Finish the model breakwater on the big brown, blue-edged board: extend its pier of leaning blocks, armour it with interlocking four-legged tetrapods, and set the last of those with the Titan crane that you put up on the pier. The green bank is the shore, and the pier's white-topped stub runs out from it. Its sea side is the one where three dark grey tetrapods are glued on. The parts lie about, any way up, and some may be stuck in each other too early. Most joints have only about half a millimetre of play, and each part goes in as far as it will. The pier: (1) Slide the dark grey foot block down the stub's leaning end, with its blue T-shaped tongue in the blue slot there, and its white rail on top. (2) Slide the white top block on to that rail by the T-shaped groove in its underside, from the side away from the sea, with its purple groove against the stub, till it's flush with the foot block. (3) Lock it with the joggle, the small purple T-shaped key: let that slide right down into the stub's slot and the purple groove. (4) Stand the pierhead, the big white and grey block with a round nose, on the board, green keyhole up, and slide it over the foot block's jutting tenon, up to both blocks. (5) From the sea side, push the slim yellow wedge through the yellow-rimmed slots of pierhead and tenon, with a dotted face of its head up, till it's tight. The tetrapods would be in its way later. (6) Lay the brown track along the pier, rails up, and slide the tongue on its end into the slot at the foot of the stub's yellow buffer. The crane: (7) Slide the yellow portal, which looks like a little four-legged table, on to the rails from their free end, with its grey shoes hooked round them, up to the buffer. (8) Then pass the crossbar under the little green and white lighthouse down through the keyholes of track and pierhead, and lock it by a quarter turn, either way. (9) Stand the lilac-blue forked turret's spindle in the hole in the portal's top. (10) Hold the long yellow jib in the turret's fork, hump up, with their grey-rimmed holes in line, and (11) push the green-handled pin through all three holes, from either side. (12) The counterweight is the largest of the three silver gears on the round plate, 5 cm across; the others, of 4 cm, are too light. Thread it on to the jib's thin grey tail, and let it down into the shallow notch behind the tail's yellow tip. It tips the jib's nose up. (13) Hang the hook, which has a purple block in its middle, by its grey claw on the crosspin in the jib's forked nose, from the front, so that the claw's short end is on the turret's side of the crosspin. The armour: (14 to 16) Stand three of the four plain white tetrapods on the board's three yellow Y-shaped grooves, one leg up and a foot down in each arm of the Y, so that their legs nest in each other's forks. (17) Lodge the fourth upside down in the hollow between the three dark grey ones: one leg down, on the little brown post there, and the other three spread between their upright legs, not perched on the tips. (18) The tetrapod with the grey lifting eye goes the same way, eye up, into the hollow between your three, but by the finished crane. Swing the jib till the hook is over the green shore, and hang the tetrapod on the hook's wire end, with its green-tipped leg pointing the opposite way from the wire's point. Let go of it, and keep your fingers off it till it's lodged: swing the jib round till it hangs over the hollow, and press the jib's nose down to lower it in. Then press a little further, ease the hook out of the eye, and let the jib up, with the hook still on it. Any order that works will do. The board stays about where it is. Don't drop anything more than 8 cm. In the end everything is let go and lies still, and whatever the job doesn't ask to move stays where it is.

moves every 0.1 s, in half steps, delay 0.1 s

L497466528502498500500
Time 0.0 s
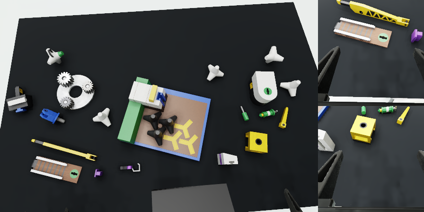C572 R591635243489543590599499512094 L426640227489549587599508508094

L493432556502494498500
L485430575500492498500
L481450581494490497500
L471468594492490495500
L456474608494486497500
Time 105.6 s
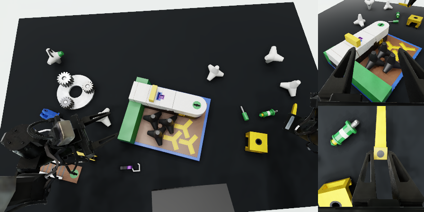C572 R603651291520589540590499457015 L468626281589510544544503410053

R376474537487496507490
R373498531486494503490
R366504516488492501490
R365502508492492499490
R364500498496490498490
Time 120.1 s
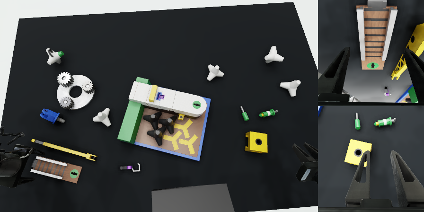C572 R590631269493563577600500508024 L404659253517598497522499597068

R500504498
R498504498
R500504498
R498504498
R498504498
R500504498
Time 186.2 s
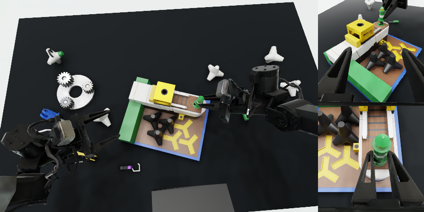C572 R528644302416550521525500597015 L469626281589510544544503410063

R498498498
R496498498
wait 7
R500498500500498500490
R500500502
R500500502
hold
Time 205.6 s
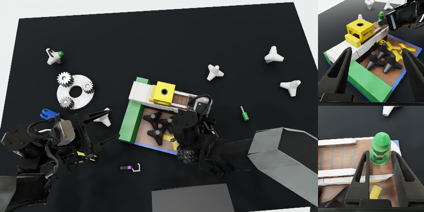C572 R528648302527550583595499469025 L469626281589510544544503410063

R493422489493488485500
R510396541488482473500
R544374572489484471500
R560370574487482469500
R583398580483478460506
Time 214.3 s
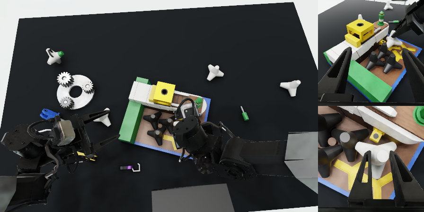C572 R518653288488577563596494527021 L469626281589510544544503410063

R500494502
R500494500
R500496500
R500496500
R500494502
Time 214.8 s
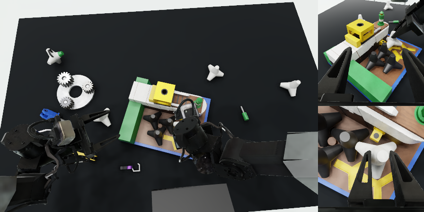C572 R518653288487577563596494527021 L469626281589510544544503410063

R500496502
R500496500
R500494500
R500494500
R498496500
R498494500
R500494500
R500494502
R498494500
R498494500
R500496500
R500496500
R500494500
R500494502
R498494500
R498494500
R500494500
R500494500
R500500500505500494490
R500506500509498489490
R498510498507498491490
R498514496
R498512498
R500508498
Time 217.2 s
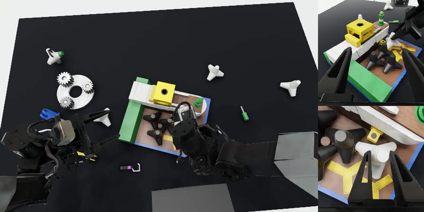C572 R519655288492575566595487527021 L469626281589510544544503410063

R500506498
R498504498
hold
hold
hold
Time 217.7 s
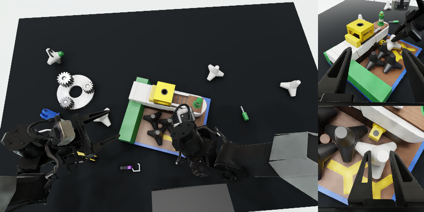C572 R518657288492575566595487527021 L469626281589510544544503410063

hold
R498498500500500500515
R498496500500500500515
R498496500500500500512
hold
R496498502
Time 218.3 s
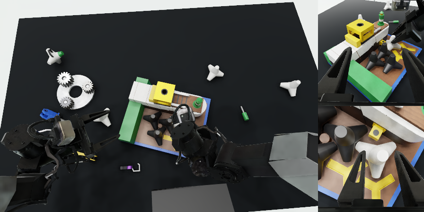C572 R518657288492575566595487527035 L469626281589510544544503410063

hold
R504474482
R507452463500502500500
R543438494504522504500
R581440535508540505500
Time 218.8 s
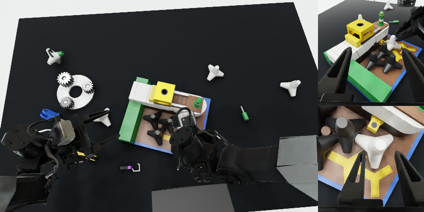C572 R524650285498575566597486518035 L469626281589510544544503410063

R609440562512552503500
R613438560512552505500
R616444555514552505500
R620450553516554503500
R617482557516550501500
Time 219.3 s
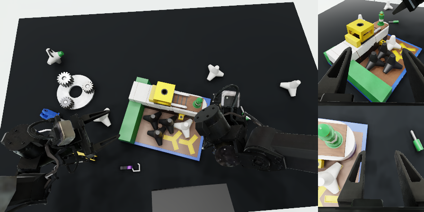C572 R552640299528568568595489472035 L469626281589510544544503410063

R613510562514546501500
R611532560514540501500
R610546554512536499500
R614546546512534497505
R617544541510532495505
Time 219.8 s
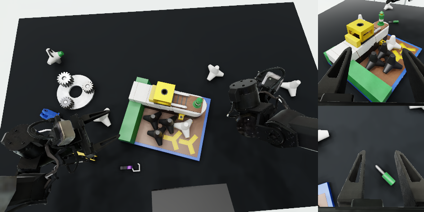C572 R581647313550560563580496440038 L469626281589510544544503410063

R622534531512528495500
R624530525512526495500
R611522516513524493500
R597516511511520493500
R569522512504512496500
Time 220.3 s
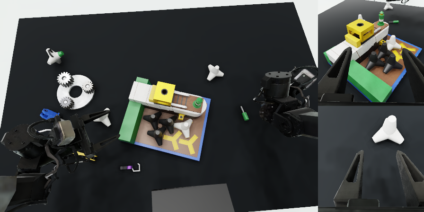C572 R608652319564550558567500425039 L469626281589510544544503410063

R551524517500506498500
R527522516
R517514514
R507508509
R504502504
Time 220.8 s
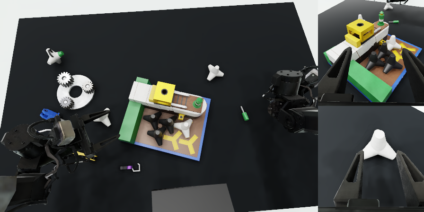C572 R614656321566550556565499424039 L469626281589510544544503410063

hold
R500498504
hold
hold
hold
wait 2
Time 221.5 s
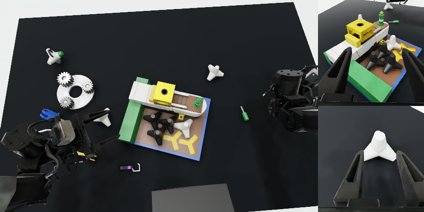C572 R614655322566550557565500424039 L469626281589510544544503410063

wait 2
R513512511
R526522520
R530526521
R526526520
R519520516
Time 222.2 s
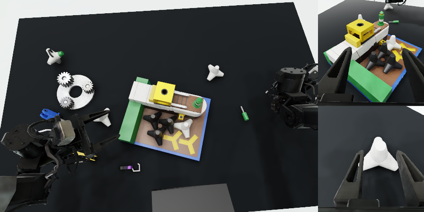C572 R619660326565550557566500424039 L469626281589510544544503410063

R515514511
R505508507
R502502502
R500500500502500500461
R500500500502500500461
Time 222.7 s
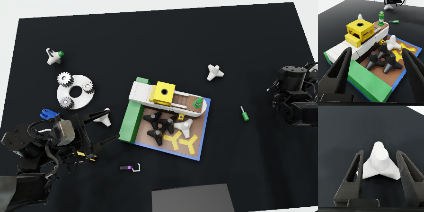C572 R620661328565550557565500424023 L469626281589510544544503410063

R500500500500500500476
R500502498500500500480
R500502498500500500480
R500502498500500500480
hold
hold
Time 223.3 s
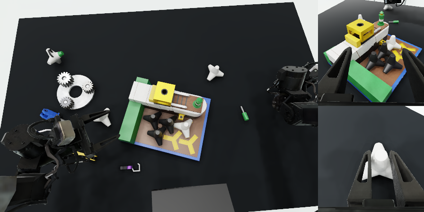C572 R620661328565549557566501425021 L469626281589510544544503410063

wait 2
R496468500
R494434501
R471400489
R448376479510500501490
R417382466506484505490
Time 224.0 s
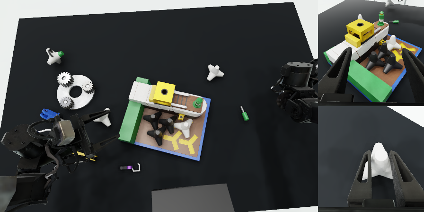C572 R616649324566551554565497424021 L469626281589510544544503410063

R403394461497472508490
R384434467487450511490
R371468480483432513490
R367488478483424513490
R368494472483422513490
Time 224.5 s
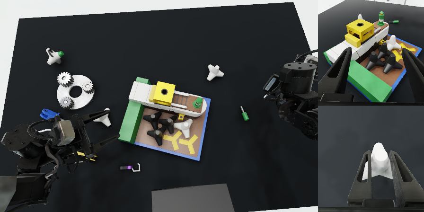C572 R586638318531565570593495464021 L469626281589510544544503410063

R371490460489422511490
R374484454493422509490
R379480443497422510490
R381474439501422512490
R388470430505422514490
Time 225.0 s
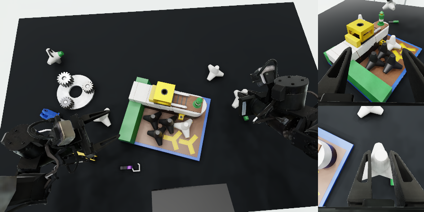C572 R554637306474571565593502536021 L469626281589510544544503410063

R392468424507422515490
R401462417513422517490
R408458409514422519490
R412462408518426522490
R410468408520428524490
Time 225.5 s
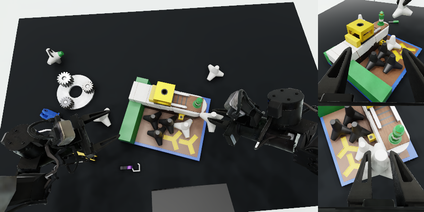C572 R528629284426558535545504589021 L469626281589510544544503410063

R409518444513454517490
R407568482505476509490
R424604493498488500490
R440610493494494497490
R467590491494498497490
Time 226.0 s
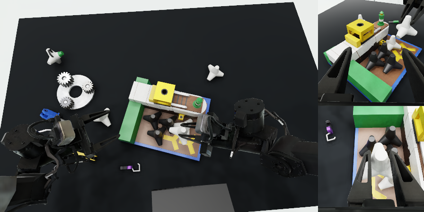C572 R509641279415548521524500597021 L469626281589510544544503410063

R485572491
R495548493
R498532496
R498514500
R500504500
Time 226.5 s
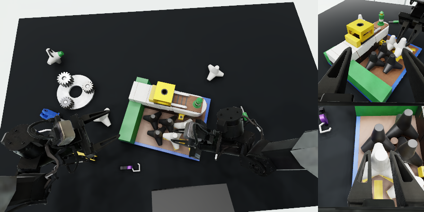C572 R507652277415549520523501597021 L469626281589510544544503410063

hold
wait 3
R498504500
R500510500
R500512498
R500516498
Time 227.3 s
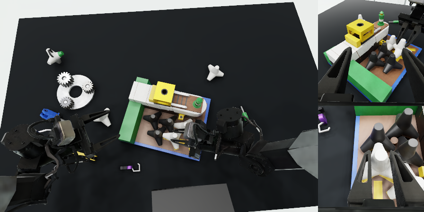C572 R507653277415548520523501597021 L469626281589510544544503410063

R500516500
R500514500
R500514498
R500514500
R500512500
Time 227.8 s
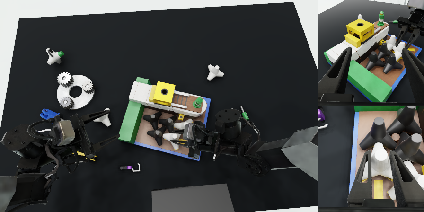C572 R507656277415548520523501597021 L469626281589510544544503410063

R500512500
R498508498
R500506498
R500504498
hold
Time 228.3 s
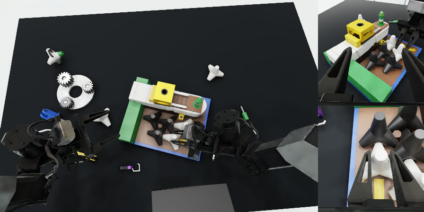C572 R507657277415549520523501597021 L469626281589510544544503410063

hold
R498500500500500500515
R498498500500500500515
R498498500500500500512
hold
hold
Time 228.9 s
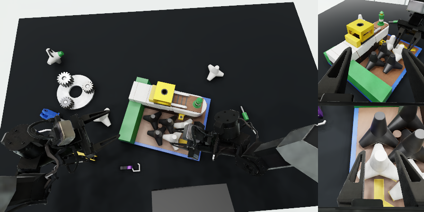C572 R507657277415549520523501597035 L469626281589510544544503410063

hold
R526480496
R553464493
R555426531500516498500
R542398568502530496500
R540380596506540499500
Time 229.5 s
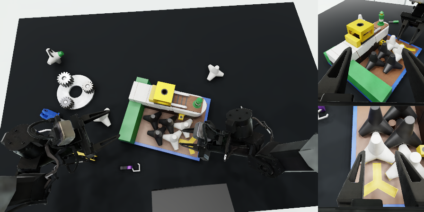C572 R516649280419553525531504595035 L469626281589510544544503410063

R549384603506544499500
R564420610506550499500
R574452617506554499500
R582490616504556498500
R584508612504556498500
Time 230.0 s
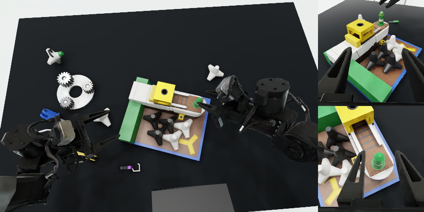C572 R532632308439552559570500572035 L469626281589510544544503410063

R580550598502552498505
R571580585502544500505
R563600562500534500500
R557610541498528498500
R533590533496518498500
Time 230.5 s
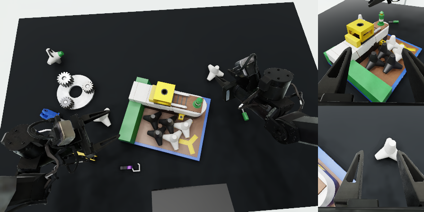C572 R550648329465548580592499540040 L469626281589510544544503410063

R511570533496510500500
R497542528
R496524524
R499512512
R501506506
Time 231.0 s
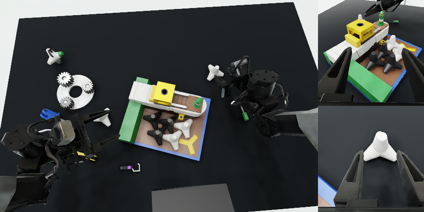C572 R550655333467549581593500538040 L469626281589510544544503410063

R502504502
hold
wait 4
R498512518
R493522534498502498500
R491530535
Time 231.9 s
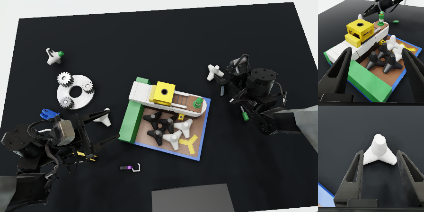C572 R550656337469549581593499536040 L469626281589510544544503410063

R487530529
R490522521
R493518515
R495510508
R498504502
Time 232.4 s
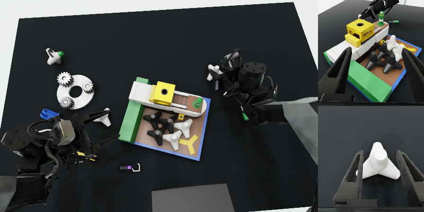C572 R548661342469550581593499536040 L469626281589510544544503410063

R498502500500498500460
R498500500500498500460
R500500500500500500475
R500500500500500500479
R500500500500500500479
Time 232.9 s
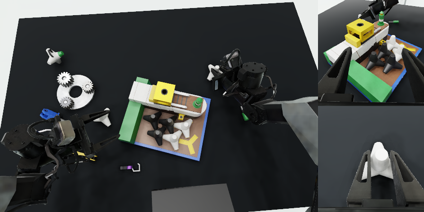C572 R548661342469550581593499536022 L469626281589510544544503410063

R500500500500500500479
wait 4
R498466500
R498434500
R508398477
R516370457508500503490
R511370425506490503490
R503380404504482500490
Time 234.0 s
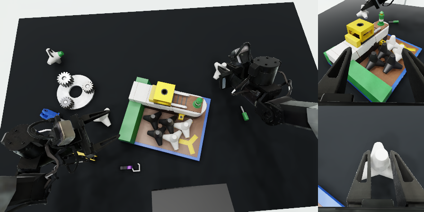C572 R551644334469553579593499538022 L469626281589510544544503410063

R480408386500462498490
R459430376500446498490
R455450371500442498490
R456460369500442500490
R464462366500442504490
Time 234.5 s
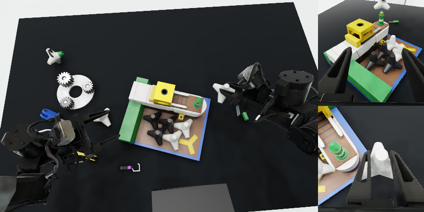C572 R542632304440556557567497574022 L469626281589510544544503410063

R470462365501442506490
R472470367503444508490
R470478369505444512490
R449528417503462510490
R431572468501482506490
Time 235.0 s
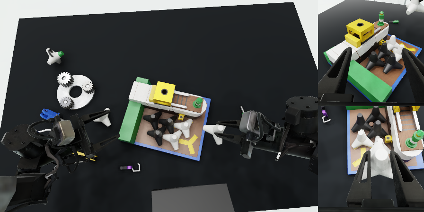C572 R532628275417549525528498596022 L469626281589510544544503410063

R431600488496490500490
R443610487492494495490
R467592489494496497490
R487576487494496497490
R497552490
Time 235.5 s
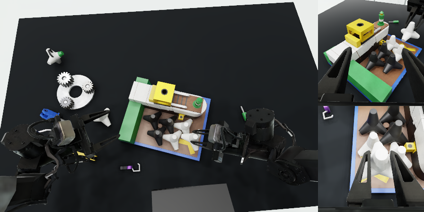C572 R521649274416550521524499597022 L469626281589510544544503410063

R501534494
R498516496
R500506496
hold
hold
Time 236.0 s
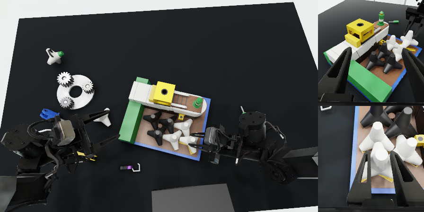C572 R521652274416550520523500597022 L469626281589510544544503410063

hold
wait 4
R500506500
R500512500
R500514500
R500516498
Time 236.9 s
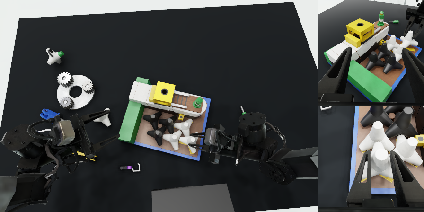C572 R521653274416550520523499597022 L469626281589510544544503410063

R500516498500500500490
R500514498
R500516498
R500518498
R500514498500502500490
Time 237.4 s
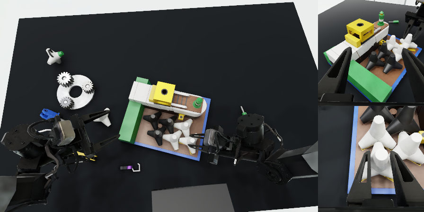C572 R521656274416549521523499597022 L469626281589510544544503410063

R500514498
R500512498
R500508498
R500506500
hold
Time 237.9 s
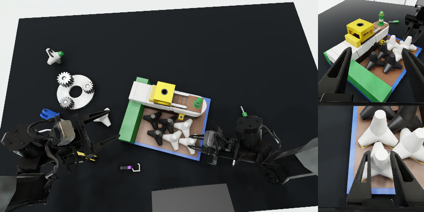C572 R521658274416549521524498597022 L469626281589510544544503410063

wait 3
R500500500500500500515 L503502516482488496500
R498498498500500500515 L503506532464476495500
R498498500500500500512 L507508539450464496500
L506506541442456495500
L504504526440452497494
